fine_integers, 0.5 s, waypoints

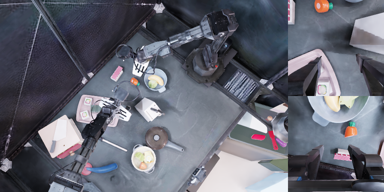R 232 -198 110, 23 9 -97, -36 93 0, 49. L 163 -3 132, 11 -57 -81, -98 -19 0, 54. Camera -121 151 1301, 19 -21 -96, -75 -66 -1
23177,-19803,10979,-5305,28487,695,4857,16266,-317,13202,20603,-16921,6648,5422

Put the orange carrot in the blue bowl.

23132,-19783,9868,-5309,28421,770,4962,16268,-307,13195,20604,-16930,6645,5414
